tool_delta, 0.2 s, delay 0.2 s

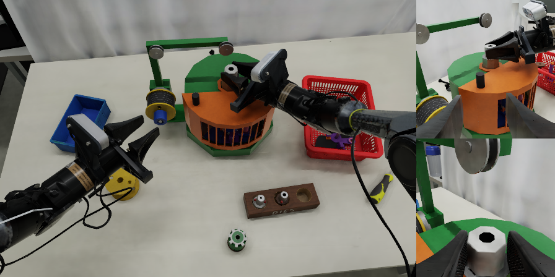R 43 525 481, -76 16 63, 64 1 77, 32. L -127 487 311, 64 15 75, 76 -1 -65, 34. Camera 716, -2 86 51, 100 2 0

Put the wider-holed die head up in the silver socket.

R505499500500499499511 L500500500500500500501
